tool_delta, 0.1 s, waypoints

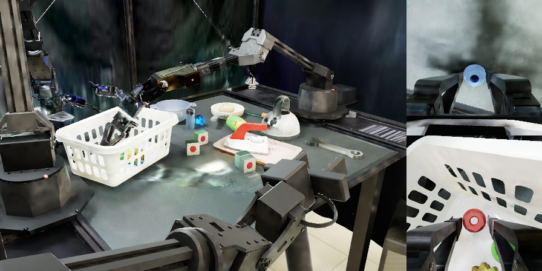R -252 400 884, -64 70 -32, -3 39 92, 32. L -413 436 951, -2 100 0, 86 2 -51, 31. Camera 448, 0 38 93, 100 0 0

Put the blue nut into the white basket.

R500500500500500500468 L500501500500500500469
